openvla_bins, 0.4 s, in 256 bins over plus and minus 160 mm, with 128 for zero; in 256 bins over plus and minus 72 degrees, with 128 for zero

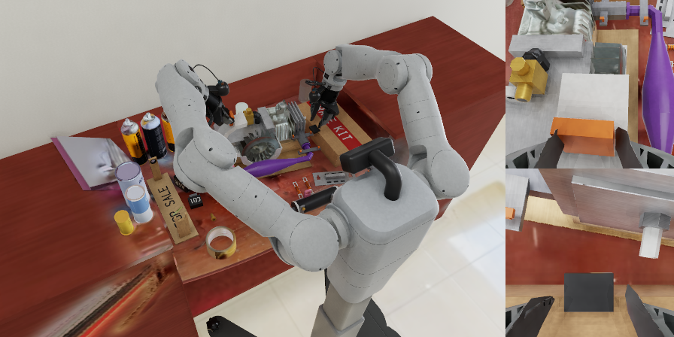R 237 -173 1554, -23 72 66, -45 -68 58, 51. L -73 -163 1308, 49 26 83, 38 79 -48, 36. Camera 1178, 0 -65 -76

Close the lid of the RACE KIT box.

128 128 128 128 128 128 162 143 124 130 127 126 131 92
